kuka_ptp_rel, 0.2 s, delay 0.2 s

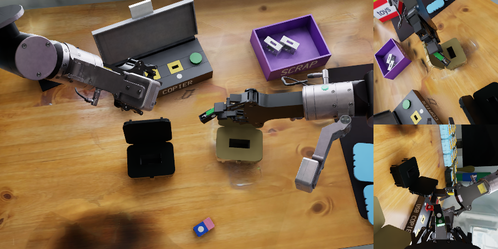R joints 25 48 -35 -93 -27 -57 26, 397 -64 156, 9 94 -32, 14 30 94, 16. L joints -90 48 104 -93 -29 1 -46, 454 63 133, 11 -62 -78, -85 35 -40, 30. Camera 125 14 812, 36 -2 -93, -5 -100 0

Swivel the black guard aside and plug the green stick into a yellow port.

R: PTP_REL {A1 1.64, A2 0.23, A3 -1.75, A4 0.34, A5 -7.53, A6 -0.39, A7 -7.78}
R: GRIP(0.0)
L: PTP_REL {A1 3.13, A2 2.56, A3 -1.07, A4 -1.69, A5 -4.78, A6 -1.16, A7 3.69}
L: GRIP(30.4)
